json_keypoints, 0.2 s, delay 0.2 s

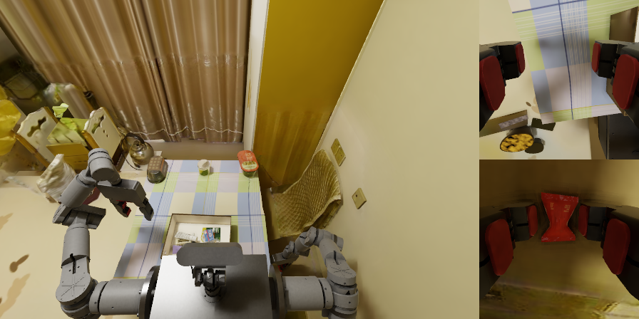R 304 -391 16, 1 0 -100, 19 -98 0, 68. L 400 429 668, -1 0 -100, -20 -98 0, 106. Camera -122 -49 1695, 66 -4 -75, -2 -100 3
{"right": {"points": [302.6, -390.9, 136.3, 295.9, -347.6, 16.2, 312.6, -434.0, 16.4]}, "left": {"points": [400.6, 429.7, 787.5, 387.3, 367.7, 667.7, 412.4, 491.1, 667.3]}}

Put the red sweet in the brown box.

{"right": {"points": [302.2, -391.3, 135.8, 297.3, -356.8, 15.7, 310.6, -425.7, 15.9]}, "left": {"points": [400.7, 429.5, 787.2, 387.2, 367.5, 667.5, 412.4, 491.0, 667.0]}}
